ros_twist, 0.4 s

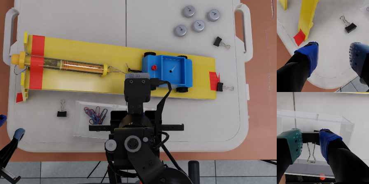R 243 -18 45, 28 0 -96, 1 -100 0, 18. L 222 217 94, 61 -41 -68, -56 -83 0, 37. Camera 204 -35 638, 16 3 -99, 1 -100 -2

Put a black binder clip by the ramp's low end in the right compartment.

right_twist: {linear: {x: 0.000, y: 0.000, z: -0.005}, angular: {x: 0.00, y: 0.00, z: 0.00}}
right_gripper: {position: 0.000}
left_twist: {linear: {x: 0.000, y: 0.000, z: 0.000}, angular: {x: 0.00, y: 0.00, z: 0.00}}
left_gripper: {position: 0.037}
